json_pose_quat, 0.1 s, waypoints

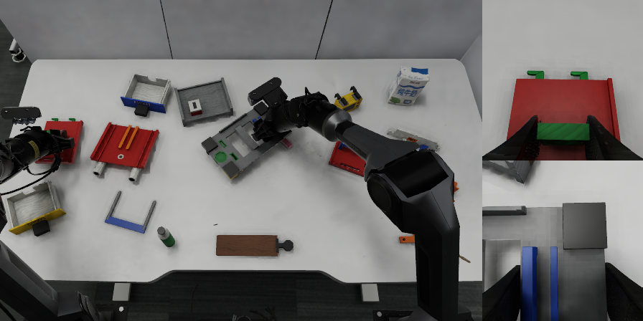R 468 -39 36, 37 32 -87, 64 -77 0, 57. L 424 472 46, 68 0 -73, 1 -100 1, 32. Camera -14 16 840, 43 1 -90, 2 -100 0
{"right": {"position": [0.468, -0.039, 0.036], "rotation": [0.088, -0.909, -0.331, -0.238], "gripper": 0.057}, "left": {"position": [0.424, 0.472, 0.046], "rotation": [0.002, 0.930, 0.007, 0.368], "gripper": 0.032}}

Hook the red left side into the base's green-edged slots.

{"right": {"position": [0.468, -0.038, 0.036], "rotation": [0.088, -0.908, -0.334, -0.239], "gripper": 0.016}, "left": {"position": [0.437, 0.472, 0.083], "rotation": [0.002, 0.923, 0.000, 0.385], "gripper": 0.000}}
